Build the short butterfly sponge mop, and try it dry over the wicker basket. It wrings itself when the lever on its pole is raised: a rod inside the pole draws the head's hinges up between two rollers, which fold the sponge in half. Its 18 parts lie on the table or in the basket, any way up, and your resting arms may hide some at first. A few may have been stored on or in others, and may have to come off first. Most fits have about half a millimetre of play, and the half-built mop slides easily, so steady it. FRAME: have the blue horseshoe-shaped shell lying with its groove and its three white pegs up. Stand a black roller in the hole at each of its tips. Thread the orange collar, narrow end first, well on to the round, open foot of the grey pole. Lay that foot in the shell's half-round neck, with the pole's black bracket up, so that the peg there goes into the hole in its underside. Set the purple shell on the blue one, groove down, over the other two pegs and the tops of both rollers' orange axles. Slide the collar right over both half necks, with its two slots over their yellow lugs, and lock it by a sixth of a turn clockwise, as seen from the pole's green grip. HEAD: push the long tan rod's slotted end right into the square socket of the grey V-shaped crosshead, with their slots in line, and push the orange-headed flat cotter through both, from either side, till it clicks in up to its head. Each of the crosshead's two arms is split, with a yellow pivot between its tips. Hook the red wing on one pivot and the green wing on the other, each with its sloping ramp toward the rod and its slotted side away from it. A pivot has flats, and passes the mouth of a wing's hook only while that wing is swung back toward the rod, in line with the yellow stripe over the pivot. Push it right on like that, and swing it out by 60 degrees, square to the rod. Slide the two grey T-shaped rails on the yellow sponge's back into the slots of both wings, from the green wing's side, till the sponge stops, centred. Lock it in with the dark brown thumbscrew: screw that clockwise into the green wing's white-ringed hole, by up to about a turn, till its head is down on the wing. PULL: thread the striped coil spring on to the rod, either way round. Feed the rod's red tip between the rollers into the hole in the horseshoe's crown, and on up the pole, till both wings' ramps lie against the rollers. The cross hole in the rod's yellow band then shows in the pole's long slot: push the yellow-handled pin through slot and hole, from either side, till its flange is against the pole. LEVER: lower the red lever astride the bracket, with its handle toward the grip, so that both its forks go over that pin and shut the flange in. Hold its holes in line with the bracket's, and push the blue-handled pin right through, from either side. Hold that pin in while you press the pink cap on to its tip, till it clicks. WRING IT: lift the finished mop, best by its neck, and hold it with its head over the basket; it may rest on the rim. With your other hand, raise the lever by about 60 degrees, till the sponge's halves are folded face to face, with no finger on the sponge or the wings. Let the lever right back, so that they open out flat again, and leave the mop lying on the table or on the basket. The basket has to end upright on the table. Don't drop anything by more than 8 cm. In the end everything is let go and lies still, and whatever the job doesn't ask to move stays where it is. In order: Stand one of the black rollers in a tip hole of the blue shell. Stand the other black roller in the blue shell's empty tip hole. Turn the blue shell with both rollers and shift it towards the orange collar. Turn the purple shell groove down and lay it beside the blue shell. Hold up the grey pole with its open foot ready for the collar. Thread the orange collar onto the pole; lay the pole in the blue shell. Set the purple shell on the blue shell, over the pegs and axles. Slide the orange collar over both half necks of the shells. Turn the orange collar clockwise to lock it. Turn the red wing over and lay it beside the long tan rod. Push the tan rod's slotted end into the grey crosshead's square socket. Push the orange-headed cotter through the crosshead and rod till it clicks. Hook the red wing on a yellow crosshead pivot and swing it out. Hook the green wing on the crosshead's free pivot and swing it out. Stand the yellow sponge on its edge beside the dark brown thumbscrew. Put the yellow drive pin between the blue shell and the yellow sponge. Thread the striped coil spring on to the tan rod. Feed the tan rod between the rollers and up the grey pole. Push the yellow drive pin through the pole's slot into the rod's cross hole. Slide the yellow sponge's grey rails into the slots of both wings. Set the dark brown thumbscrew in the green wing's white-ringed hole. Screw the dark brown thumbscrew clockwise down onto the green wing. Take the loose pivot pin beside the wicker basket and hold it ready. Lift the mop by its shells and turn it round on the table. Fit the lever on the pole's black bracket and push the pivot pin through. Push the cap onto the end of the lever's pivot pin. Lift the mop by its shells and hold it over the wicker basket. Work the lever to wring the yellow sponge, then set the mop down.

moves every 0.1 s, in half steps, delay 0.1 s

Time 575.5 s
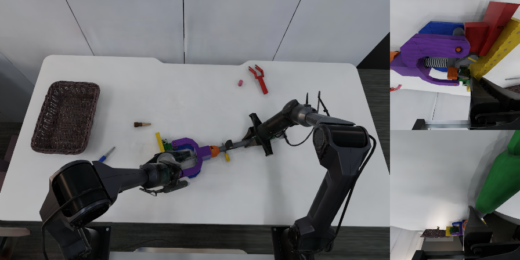C566 R552723333448585489527504404021 L475714317485586549406503466011

L502500485
L503500487
L504500484
L504500484
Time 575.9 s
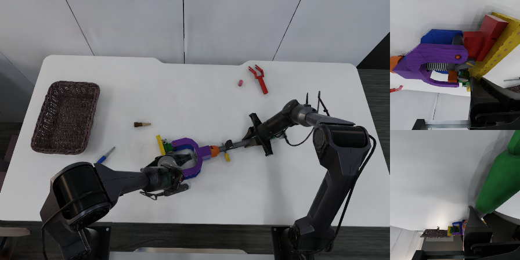C566 R552723333448585489527504404021 L476714315485586549406503467011

L503500489
L502500491
L500500494
L501500496
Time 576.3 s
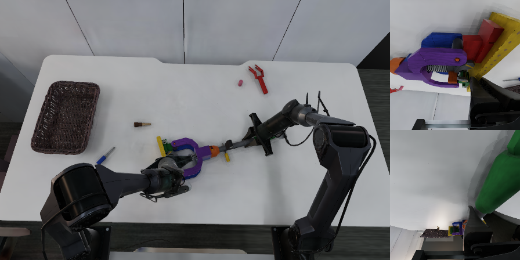C566 R552723333448585489527504404021 L476714314485586549406503467011

L501500496
L501500496
hold
hold
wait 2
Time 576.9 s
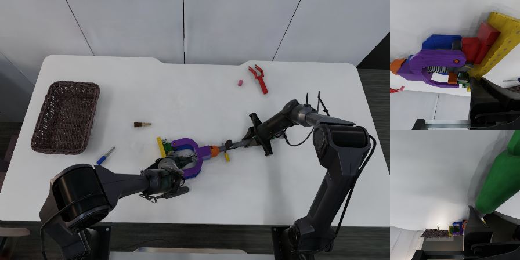C566 R552723333448585489527504404021 L477714313486586549405503468011

hold
L501500498
L502500493
L502500493
L501498496
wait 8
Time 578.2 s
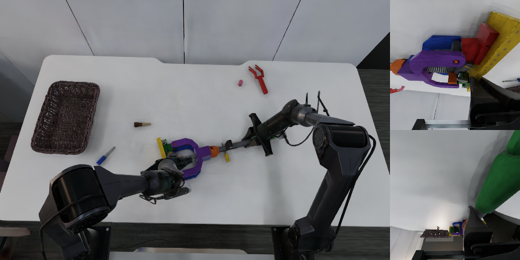C566 R552723333448585489527504404021 L477714313486586549406503467011

hold
L500500500500502500514
L500500500500502500514
L500500502500502500509
L491504504
L489504505
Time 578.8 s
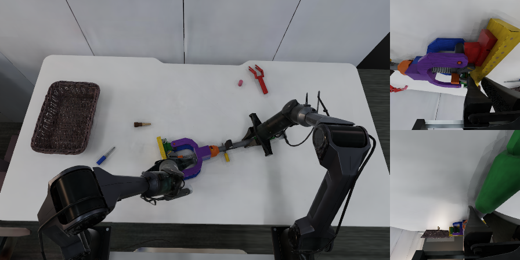C566 R552723333448585489526503404021 L478713312488586549405505469024

L491504504
L490504502
L490504502
L492502502
L494502501
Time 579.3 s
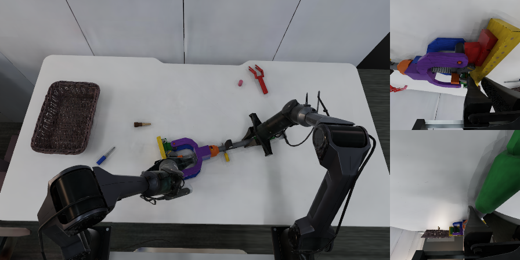C566 R552723333448585489526503403021 L478713313488586549405505468024

L496502501
L496502499
L496502499
L496502501
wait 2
L498474500
L498448500
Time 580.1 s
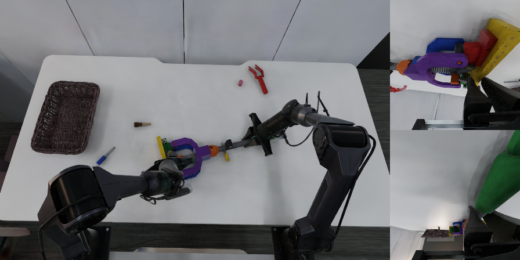C566 R552723333448585489526504404021 L478713313488586549405505469024

L490444509499472490511
L484450519500446477511
L477470524500426467506
L473482525499416465500
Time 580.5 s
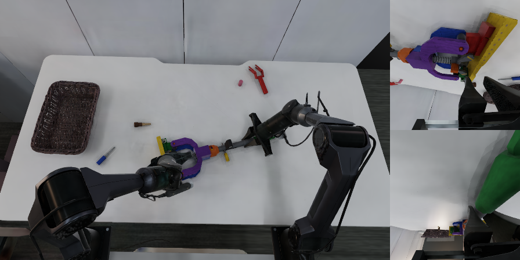C566 R552723333448585489526504404021 L476708314486587546411509456034

L476490527501412463500
L478492526501410463500
L478494526501410465500
L477498524500410467500
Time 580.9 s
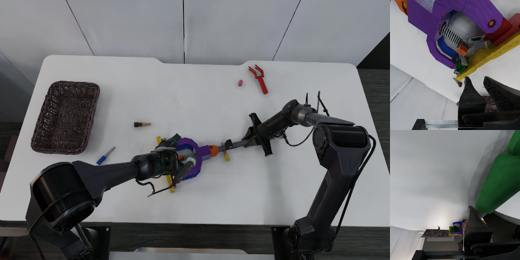C566 R552723333448585489526504404021 L472707318483591538449525418035

L477500524500412467500
L477500524500412467500
L477500524500410469500
L480500526500410469500
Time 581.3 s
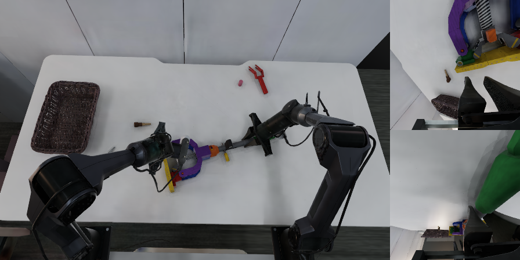C566 R552723333448585489526504404021 L469707322482594530497530405035

L479500524500410469500
L479500524500410469500
L480498526499408471500
L480498526499408471500
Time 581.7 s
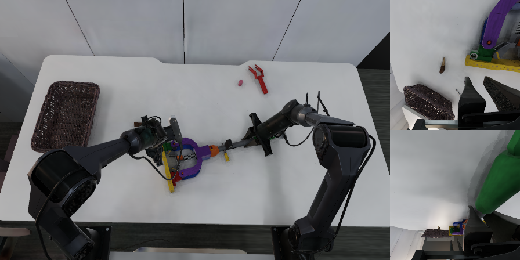C566 R552723333448585489526504404021 L465708326484596523541528413035

L480498526499410471500
L480500526499410471500
L480498526497410474500
L482498525497408474500
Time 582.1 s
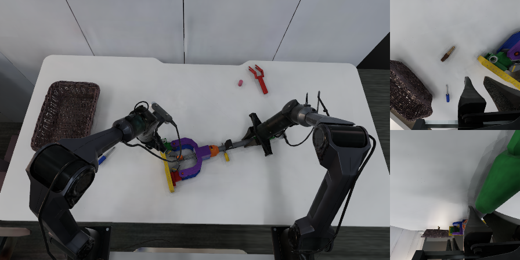C566 R552723333448585489526504404021 L462709331488598516581519444035

L482498527495408474500
L482498527495408474500
L482498527495410474500
L482496527495410474500
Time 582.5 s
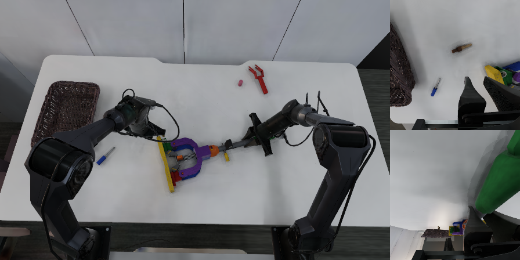C566 R552723333448585489526504404021 L458709336494599509599507490035

L483496529494410475500
L483496529494410475500
L483496529491410473500
L483496529491410473500
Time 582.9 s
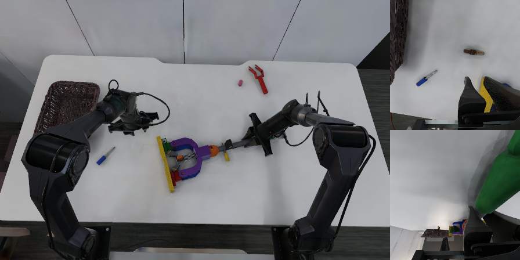C566 R552723333448585489526504404021 L454710341503600506592495538035

L483496529489410474500
L483496529489410474500
L483496531487410474500
L483496531487410472500
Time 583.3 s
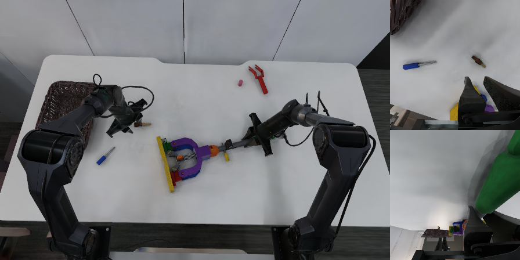C566 R552723333448585489526504404021 L449710346513599504562488578035

L481494532485412473500
L481494532484412471500
L482494534482412472500
L484494533482412472500
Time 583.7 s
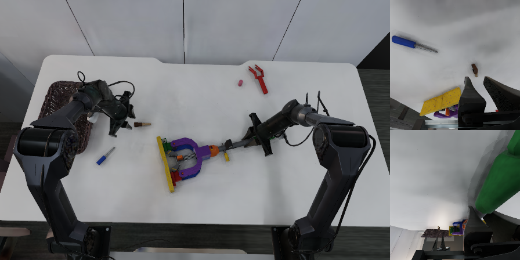C566 R552723333448585489526504404020 L444711351524597505516491598035

L491492523486440479500
L499490513493468487500
L504490507499488494500
L506490507501496496500
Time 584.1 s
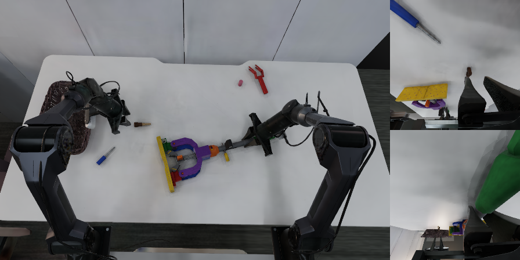C566 R552723333448585489526504404020 L441711354530595508484497599035

L508490506
L507490504
L505492503
L503494503
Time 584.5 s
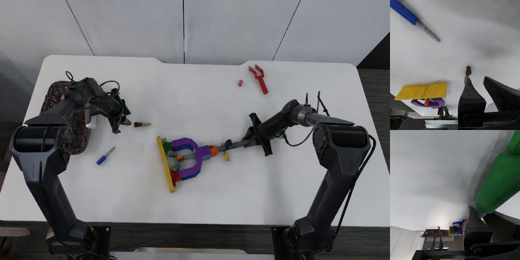C566 R552723333448585489526504404020 L441711354531595508483497599035

L502496501
L500496502
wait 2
L508520500498498500500
L516536500
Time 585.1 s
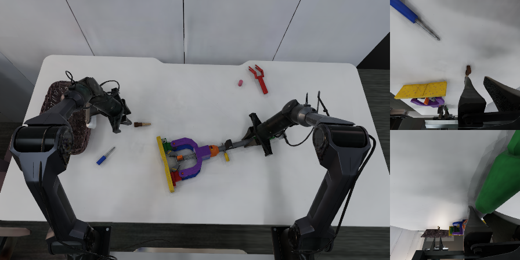C566 R552723333448585489526504404021 L442711354532594508483497599035

L517542502498498499500
L517546502
L514544498
L512538499
